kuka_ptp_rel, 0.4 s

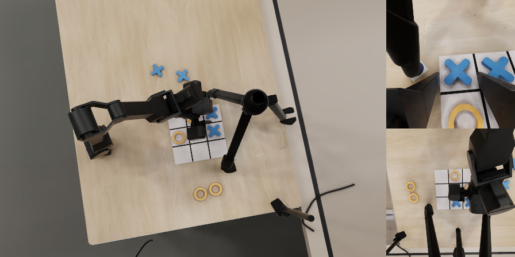R joints 15 95 36 7 12 14, 365 59 19, 64 -5 -77, -6 -100 1, 54. Camera 280 -189 1382, 2 15 -99, 99 -15 0

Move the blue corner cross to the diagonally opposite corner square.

PTP_REL {A1 -0.06, A2 0.04, A3 0.24, A4 -0.41, A5 -0.13, A6 0.30}
GRIP(22.0)
